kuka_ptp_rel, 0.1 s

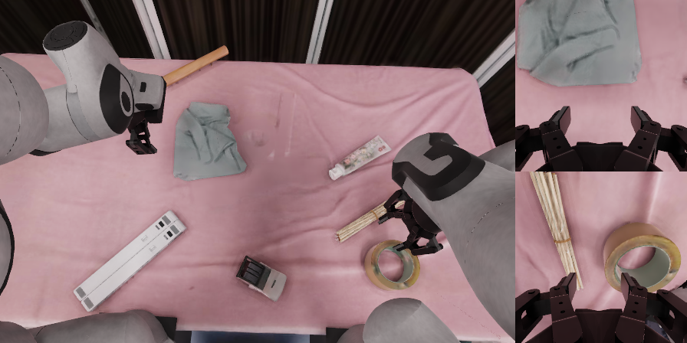R joints -55 -21 43 -168 38 131 -29, 260 -291 95, -15 28 -95, -88 -47 0, 52. L joints 16 3 -13 -146 -14 148 57, 452 257 106, 1 -14 -99, -100 -5 0, 70. Camera 90 1 853, 36 1 -93, 6 -100 1

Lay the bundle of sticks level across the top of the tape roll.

R: PTP_REL {A1 -1.39, A2 6.28, A3 0.84, A4 4.25, A5 -4.17, A6 0.56, A7 1.20}
R: GRIP(52.3)
